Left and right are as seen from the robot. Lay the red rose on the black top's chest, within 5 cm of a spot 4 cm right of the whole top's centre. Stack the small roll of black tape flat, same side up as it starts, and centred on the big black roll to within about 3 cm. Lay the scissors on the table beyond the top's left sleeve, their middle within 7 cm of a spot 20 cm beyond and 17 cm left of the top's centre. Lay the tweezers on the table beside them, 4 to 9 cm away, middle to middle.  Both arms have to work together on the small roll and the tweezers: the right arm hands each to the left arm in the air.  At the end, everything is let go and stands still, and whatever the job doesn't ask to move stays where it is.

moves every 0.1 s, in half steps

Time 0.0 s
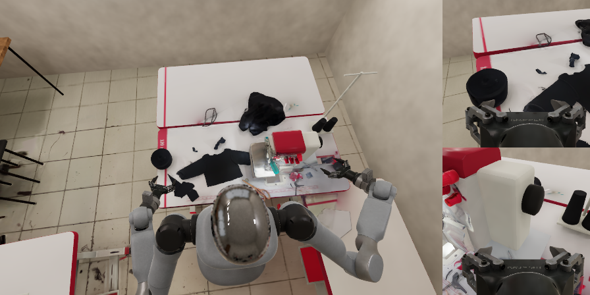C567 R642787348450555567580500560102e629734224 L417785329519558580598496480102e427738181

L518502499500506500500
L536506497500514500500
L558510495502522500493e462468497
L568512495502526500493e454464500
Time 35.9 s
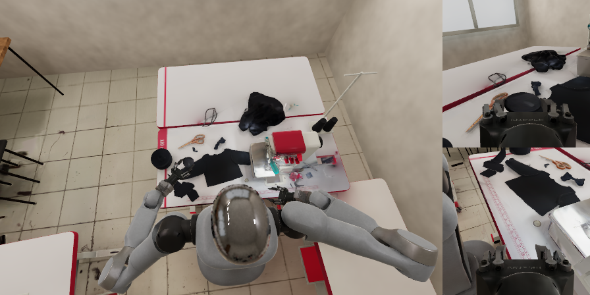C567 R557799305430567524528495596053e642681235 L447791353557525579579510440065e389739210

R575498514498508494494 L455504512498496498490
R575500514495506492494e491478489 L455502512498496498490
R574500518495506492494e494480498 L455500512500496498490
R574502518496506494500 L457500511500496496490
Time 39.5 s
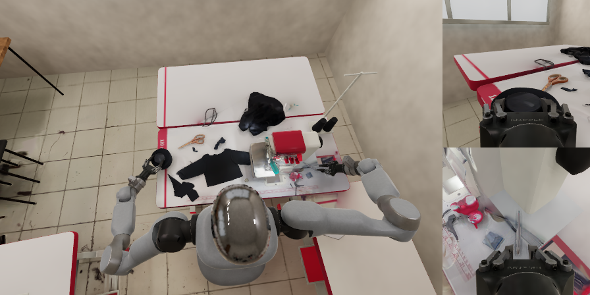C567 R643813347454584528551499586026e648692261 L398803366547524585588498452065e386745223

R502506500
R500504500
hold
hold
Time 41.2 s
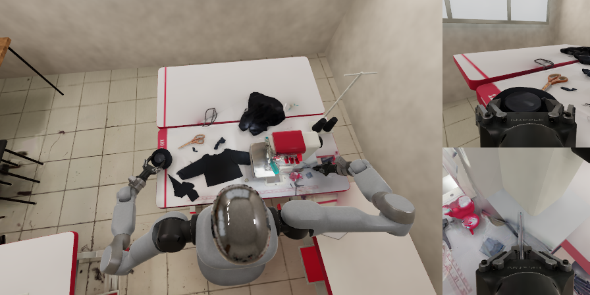C567 R637821349455584529553499585007e649695265 L398804366547524585588497452082e386745223

R502502500500500500494
R502502498500500500494
R500502498500500500494
R500490496 L500484498
R502478496 L500470498
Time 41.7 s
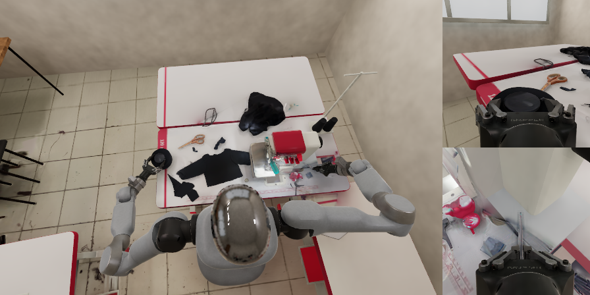C567 R637821349455584529553500585007e649695265 L398803365547525585588497452082e386744223

R502464494 L497452492
R500454496 L499442482
R500450494 L498442474
R500450494 L500444472
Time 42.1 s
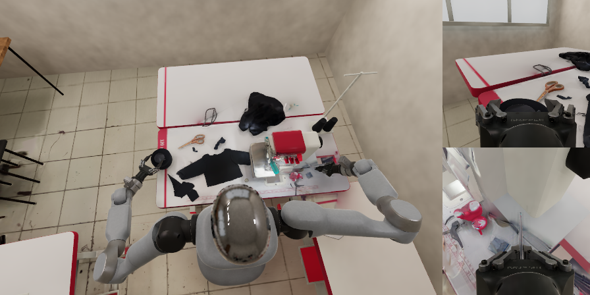C567 R638813346455585528553500585007e648691259 L397792361547525585588497452082e384738217

R498468498 L501466482
R498486502 L504486496
R496494504 L502496500
R498496504
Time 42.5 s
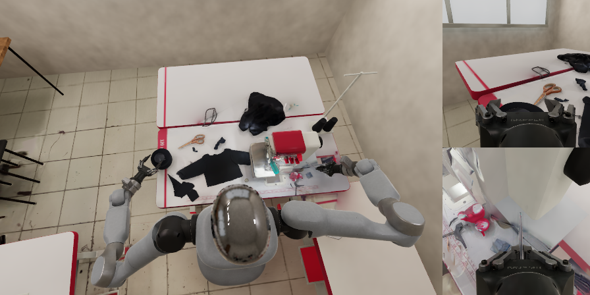C567 R638811346455585529553500585007e648690257 L397789359547525585588498452082e384736214

R498496504
hold
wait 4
R487496489
R474494478500498502494
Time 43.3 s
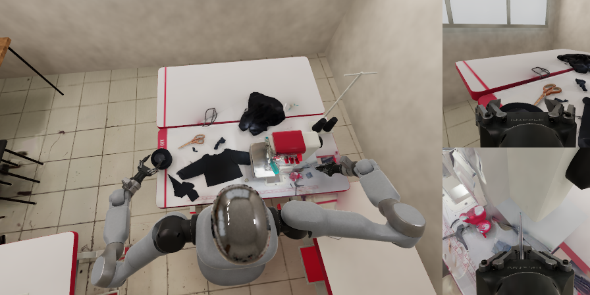C567 R636809345454584529553499585007e648689256 L397789359547524585588497452082e385736214

R465492461500496504494
R460492447502494504494
R465492437502494506494
R471490432501494508494
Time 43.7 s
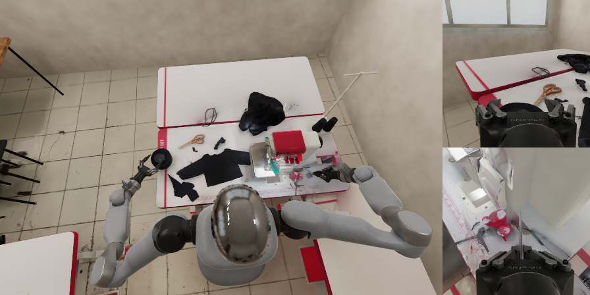C567 R629807335450582529549499587007e646684249 L397789359547524585588497452082e385736214

R474490432500496506494
R471488434502496506494
R463488437503496508494e486460477
R461488439501496508494e487460483
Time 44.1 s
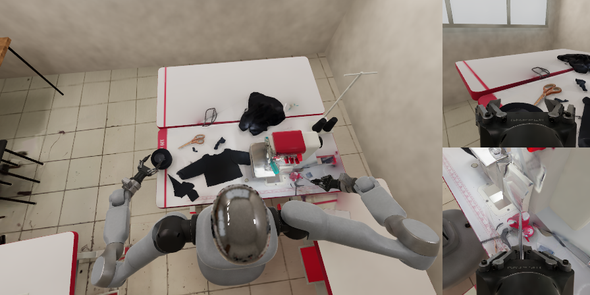C567 R623804323445579529546500589007e644678242 L397789359547524585588497452082e385736214

R455490443501496508494
R450490450503496508494
R442494452503496508494 L514500499498506502500
R439494459503498508494 L526498496496512506500
